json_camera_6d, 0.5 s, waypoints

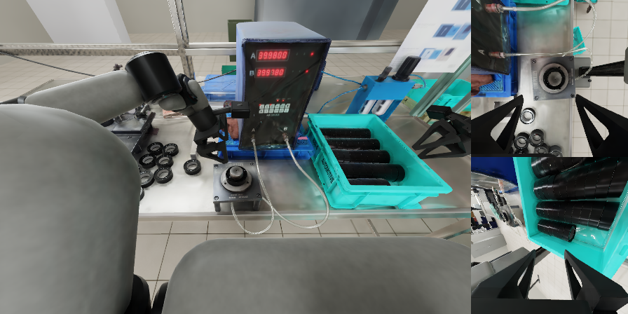R 520 -17 465, -63 52 58, 77 46 44, 51. L -31 -25 462, 42 63 66, 2 72 -70, 89. Base. Camera 519, 0 -69 -72
{"right": {"position": [0.520, -0.017, 0.465], "rotation": [0.041, -0.720, 0.693, 0.772, 0.463, 0.435], "gripper": 0.051}, "left": {"position": [-0.031, -0.025, 0.462], "rotation": [0.909, -0.305, -0.286, 0.020, 0.716, -0.698], "gripper": 0.089}, "base": [0.000, 0.000, 0.000]}

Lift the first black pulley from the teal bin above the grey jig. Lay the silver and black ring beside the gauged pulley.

{"right": {"position": [0.496, 0.046, 0.500], "rotation": [0.018, -0.717, 0.697, 0.709, 0.501, 0.496], "gripper": 0.050}, "left": {"position": [0.004, 0.031, 0.491], "rotation": [0.903, -0.319, -0.287, 0.025, 0.706, -0.708], "gripper": 0.089}, "base": [0.000, 0.000, 0.000]}
